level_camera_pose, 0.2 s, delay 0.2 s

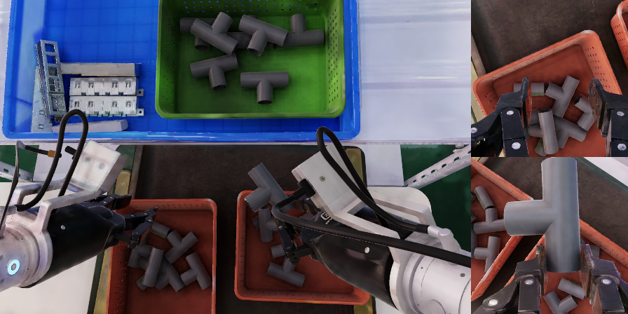R 37 539 75, -43 83 35, 79 17 59, 22. L -186 589 84, 20 93 32, 91 -5 -41, 42. Camera 896, -6 96 27, 100 6 0
R509635269457583535579517559022 L454647271520593532591495459042

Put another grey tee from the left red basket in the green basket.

R506625277455579542582517555000 L451659265512596525593497464041
